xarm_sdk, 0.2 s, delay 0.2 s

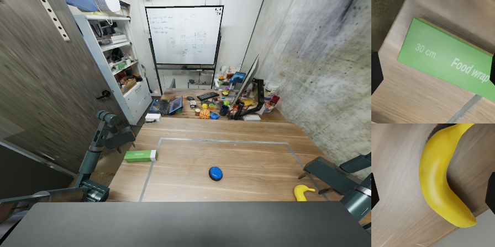R 272 -671 86, -8 12 -99, -83 -55 0, 80. L 480 391 127, 0 1 -100, 48 -88 -1, 80. Base. Camera 106 0 721, 71 0 -70, 0 -100 -1
right.set_servo_cartesian([271.6, -671.5, 86.1, -179.9, 8.2, -56.5])
right.set_gripper_position(850)
left.set_servo_cartesian([480.2, 391.0, 126.7, -179.6, -0.3, 28.9])
left.set_gripper_position(850)
base.move(0.0, 0.0, 0.0)

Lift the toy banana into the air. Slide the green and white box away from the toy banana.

right.set_servo_cartesian([271.8, -671.5, 86.0, -179.9, 8.2, -56.5])
left.set_servo_cartesian([483.2, 374.7, 120.9, -180.0, -0.7, 47.1])
base.move(-0.1, 0.0, 0.0)
